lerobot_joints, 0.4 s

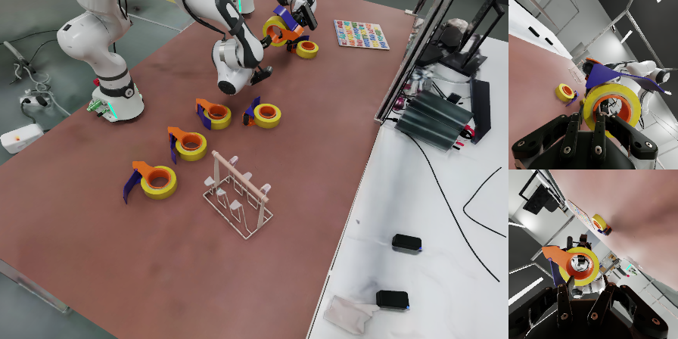R joints 1 25 25 -133 105 107 -24, 402 -61 227, -5 100 -2, -71 -4 -70, 64. L joints 3 35 -34 -123 -105 120 108, 456 35 205, 1 -100 -6, -62 -5 78, 28. Camera 851 -1134 873, -22 55 -80, 89 45 6
{"right_j1.pos": 0.6, "right_j2.pos": 24.6, "right_j3.pos": 25.2, "right_j4.pos": -133.0, "right_j5.pos": 105.3, "right_j6.pos": 107.1, "right_j7.pos": -24.0, "right_grip.pos": 72, "left_j1.pos": 2.6, "left_j2.pos": 34.7, "left_j3.pos": -34.2, "left_j4.pos": -123.1, "left_j5.pos": -104.5, "left_j6.pos": 120.0, "left_j7.pos": 108.3, "left_grip.pos": 31}

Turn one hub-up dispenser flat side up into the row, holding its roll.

{"right_j1.pos": 0.8, "right_j2.pos": 26.4, "right_j3.pos": 25.2, "right_j4.pos": -131.3, "right_j5.pos": 106.0, "right_j6.pos": 107.2, "right_j7.pos": -24.5, "right_grip.pos": 72, "left_j1.pos": 3.1, "left_j2.pos": 35.3, "left_j3.pos": -34.8, "left_j4.pos": -121.8, "left_j5.pos": -106.7, "left_j6.pos": 118.2, "left_j7.pos": 110.3, "left_grip.pos": 0}
